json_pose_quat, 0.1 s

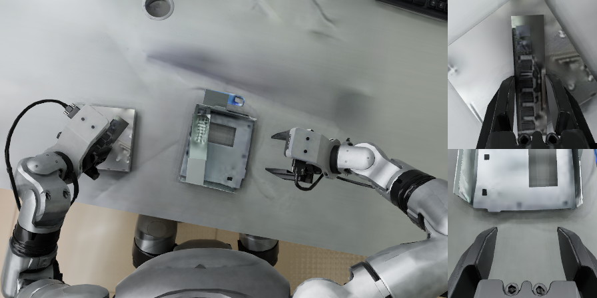R 223 -142 63, 15 73 -67, 97 -22 -2, 59. L 247 189 26, 41 -31 -86, -59 -81 0, 30. Camera 151 3 718, 12 -8 -99, -1 -100 7
{"right": {"position": [0.223, -0.142, 0.063], "rotation": [0.260, -0.716, -0.567, -0.314], "gripper": 0.059}, "left": {"position": [0.247, 0.189, 0.026], "rotation": [0.084, 0.916, -0.299, 0.253], "gripper": 0.030}}

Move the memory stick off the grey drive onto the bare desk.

{"right": {"gripper": 0.060}, "left": {"position": [0.245, 0.194, 0.056], "rotation": [0.077, 0.923, -0.287, 0.245], "gripper": 0.018}}
